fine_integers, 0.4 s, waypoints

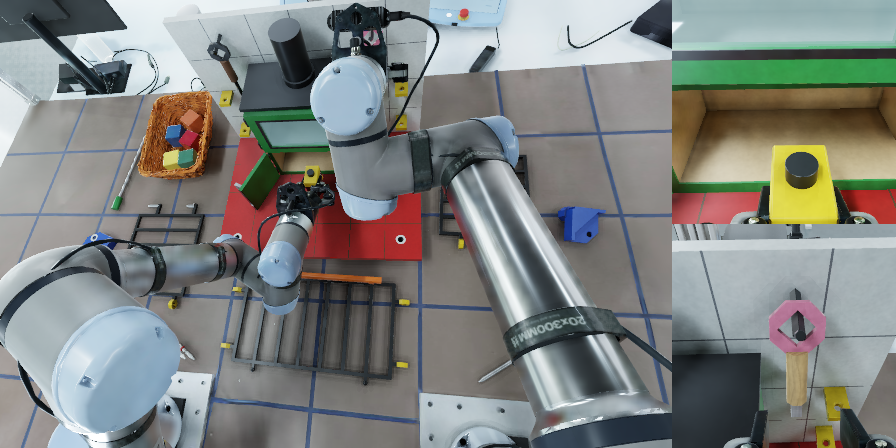R 669 -140 394, 77 -1 -64, 0 -100 1, 46. L 590 21 123, 87 -1 -50, -1 -100 0, 35. Camera 160 -198 895, 37 18 -91, 7 -98 -16
66865,-13952,39391,28321,10,13361,4569,59006,2129,12321,27152,-111,15660,3503

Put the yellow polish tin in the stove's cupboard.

66907,-13940,39368,28288,-8,13430,4575,59232,1610,11751,27225,57,15678,35
